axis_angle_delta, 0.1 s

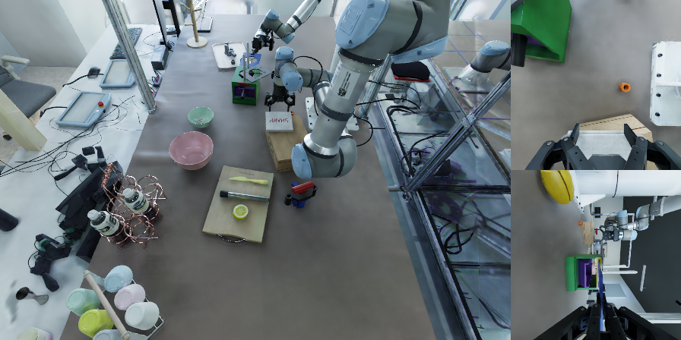R 436 -391 125, 22 98 0, 1 0 100, 6. L 292 85 99, 0 0 -100, -100 -2 0, 88. Camera 397 1114 1000, 1 -59 -81, -100 -2 1

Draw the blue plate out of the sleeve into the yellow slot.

right position: 0.0 0.2 0.0; rotation: 0.46 -0.73 -0.51 0.1; gripper: 0.0
left position: 0.0 0.0 0.0
